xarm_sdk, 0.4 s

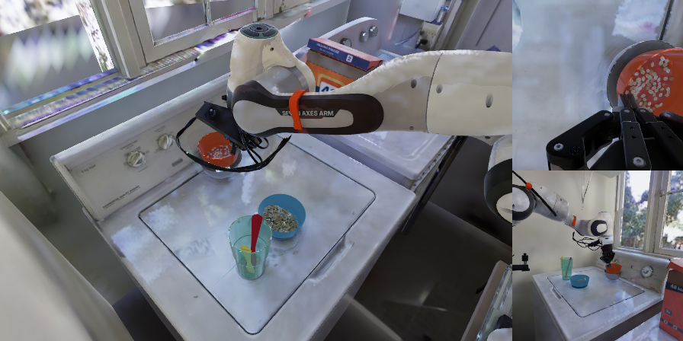R 782 142 110, 21 4 -98, 96 17 21, 3. Camera 321 531 660, 48 -49 -72, -71 -70 0
arm.set_servo_cartesian([781.8, 142.0, 110.0, 167.7, -0.1, 99.8])
arm.set_gripper_position(27)

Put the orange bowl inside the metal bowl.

arm.set_servo_cartesian([781.3, 142.7, 76.0, 166.7, 0.0, 99.9])
arm.set_gripper_position(0)
